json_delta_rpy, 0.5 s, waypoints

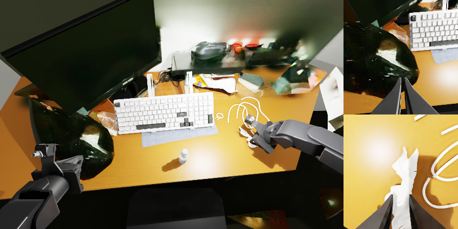R 435 -308 38, 23 13 -96, 75 -66 9, 24. L 327 291 181, 77 -1 -64, -1 -100 1, 5. Base. Camera 218 24 625, 50 0 -87, -1 -100 0

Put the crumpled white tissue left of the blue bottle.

{"right": {"position": {"x": -20.3, "y": 83.6, "z": 145.0}, "rotation": {"roll": -1.1, "pitch": 1.8, "yaw": 2.3}, "grip": 0.19}}
